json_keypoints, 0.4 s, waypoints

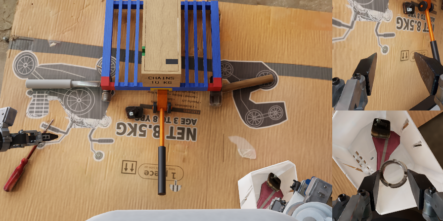R 113 -283 162, 12 -7 -99, -48 -88 0, 38. L 301 316 188, 20 -58 -79, -2 -81 59, 49. Camera 107 12 1219, 25 0 -97, -1 -100 0
{"right": {"points": [98.9, -274.9, 280.4, 127.2, -257.6, 161.6, 99.4, -308.0, 161.5]}, "left": {"points": [277.2, 385.5, 282.3, 299.9, 287.9, 207.9, 301.5, 343.3, 167.4]}}

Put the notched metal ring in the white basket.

{"right": {"points": [98.8, -278.0, 223.2, 117.8, -277.5, 104.3, 108.1, -295.0, 104.3]}, "left": {"points": [277.2, 385.4, 282.4, 300.0, 288.0, 207.9, 301.6, 343.0, 167.6]}}
